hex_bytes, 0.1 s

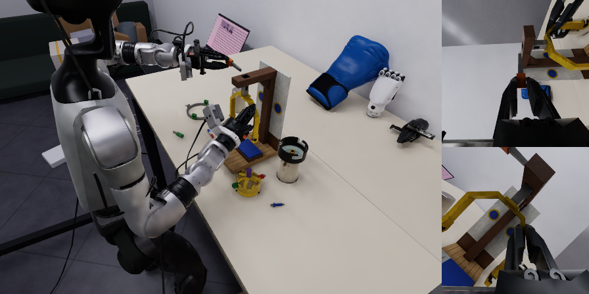R 75 391 607, 57 -35 74, 36 -71 -61, 7. L 9 313 710, 94 1 -34, 0 100 3, 15. Camera 585, 0 65 76, 100 1 0

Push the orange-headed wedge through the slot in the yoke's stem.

81581680F800800800FFF800800800800800800FFF
